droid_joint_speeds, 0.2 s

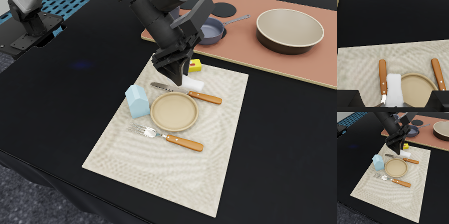R joints -9 145 141 -46 -4 -6, 600 -92 84, 64 -4 -76, -4 -100 1, 31. Camera 731 -447 468, -25 52 -82, 92 40 -2

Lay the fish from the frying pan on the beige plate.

[-0.15, 0.07, 0.04, 0.02, -0.05, -0.06, 1.00]
